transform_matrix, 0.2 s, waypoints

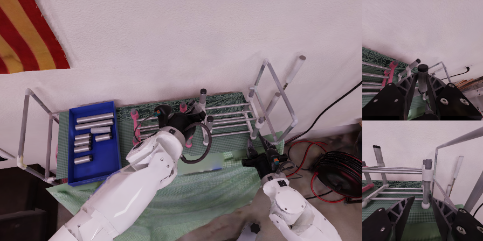R 569 -190 50, 97 -4 -25, -3 -100 1, 39. L 630 22 219, 74 -54 -39, -12 -69 71, 21. Camera 264 126 813, 49 -8 -87, -16 -99 0
right matrix: 0.251 -0.034 0.967 0.569 0.006 -0.999 -0.037 -0.190 0.968 0.015 -0.250 0.050; gripper: 0.039
left matrix: 0.657 -0.124 0.744 0.630 0.481 -0.691 -0.540 0.022 0.581 0.712 -0.394 0.219; gripper: 0.021

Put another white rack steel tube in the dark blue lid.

right matrix: 0.249 -0.060 0.967 0.561 -0.009 -0.998 -0.060 -0.122 0.969 0.006 -0.249 0.051; gripper: 0.040
left matrix: 0.645 0.075 0.760 0.634 0.608 -0.653 -0.451 0.091 0.463 0.753 -0.467 0.206; gripper: 0.000
